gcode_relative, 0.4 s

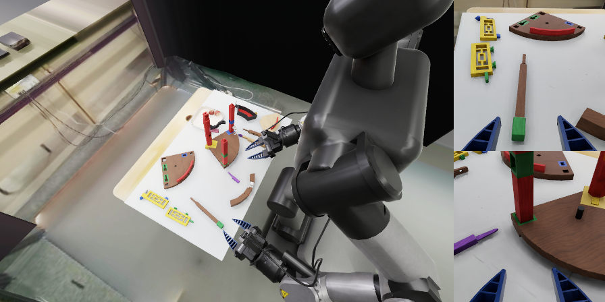R 245 -47 61, 68 58 -45, 64 -77 0, 40. L 165 294 98, 91 -24 -34, -20 -97 13, 49. Camera 104 436 910, 24 -45 -86, -88 -47 0

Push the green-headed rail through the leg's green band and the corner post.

T1 G91 G1 X0.0 Y0.0 Z0.0 A0.0 B0.0 C0.0 S39.8
T2 G91 G1 X3.3 Y6.0 Z-32.6 A4.4 B1.4 C-0.8 S50.0
